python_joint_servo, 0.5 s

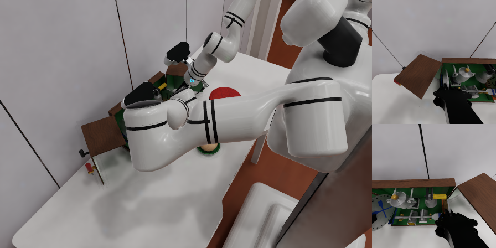R joints 96 99 -1 71 65 -48 -70, 446 -59 107, 49 -4 -87, -9 -100 0, 6. L joints -59 -75 -14 -102 -21 55 78, 457 167 133, 64 -7 -76, -10 -99 1, 6. Camera 6 583 849, 34 -56 -76, -85 -53 0
right.servo_j([1.675, 1.725, -0.023, 1.246, 1.135, -0.836, -1.224])
right.gripper.move(0.006)
left.servo_j([-1.037, -1.308, -0.248, -1.774, -0.369, 0.963, 1.354])
left.gripper.move(0.006)

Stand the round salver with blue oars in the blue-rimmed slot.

right.servo_j([1.674, 1.727, -0.024, 1.243, 1.133, -0.834, -1.224])
right.gripper.move(0.000)
left.servo_j([-1.035, -1.320, -0.242, -1.747, -0.363, 0.949, 1.356])
left.gripper.move(0.000)
